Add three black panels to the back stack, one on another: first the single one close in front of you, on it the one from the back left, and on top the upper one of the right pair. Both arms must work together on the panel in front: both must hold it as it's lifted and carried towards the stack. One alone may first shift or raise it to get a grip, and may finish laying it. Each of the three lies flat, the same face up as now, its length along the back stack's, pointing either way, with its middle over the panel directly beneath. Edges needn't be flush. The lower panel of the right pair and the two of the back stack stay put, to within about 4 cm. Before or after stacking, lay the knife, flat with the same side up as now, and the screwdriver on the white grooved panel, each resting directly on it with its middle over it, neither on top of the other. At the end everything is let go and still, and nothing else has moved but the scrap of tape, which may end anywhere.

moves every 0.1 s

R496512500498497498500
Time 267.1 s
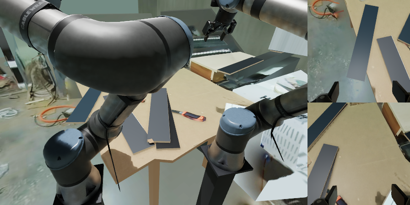C532 R576543466491586549598499521088 L396548425491589545597497525088

R485544498493489494500
R471590491487477489500
R460637479480464483500
R466620479482468486500
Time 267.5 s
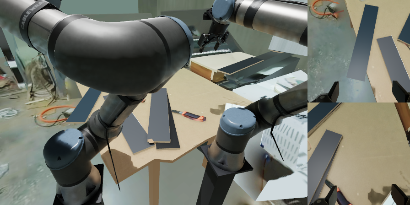C532 R571561465491591540593494536088 L396548425491589545597497525088

R467645462478460483500
R478608468483470488500
R482628451479464487500
R489596461484473490500
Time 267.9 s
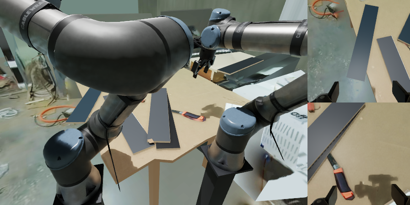C532 R565588458493597524580491560088 L396548425491589545597497525088

R494609447481468489500
R501606441481467490500
R504592445483471492500
R505567458487479494500
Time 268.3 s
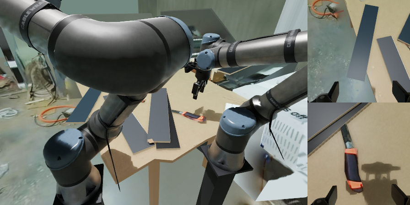C532 R564616444498600505558497581088 L396548425491589545597497525088

R504541473492487497500
R502522485496493498500
R501510493498496499500
R500505496
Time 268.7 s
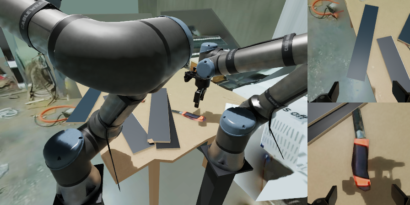C532 R564623439500600500551500586088 L396548425491589545597497525088

R500502498
hold
hold
hold
hold
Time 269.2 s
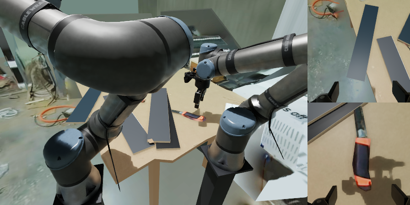C532 R564624438500600500550500586088 L396548425491589545597497525088

R498505502500501500485
R496510504500500500485
R494515505500500500484
R492519506
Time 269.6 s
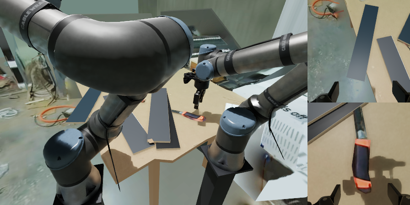C532 R564626439500600500550500586075 L396548425491589545597497525088

R492521506500500500494
R491522506
R491522506
R491522506
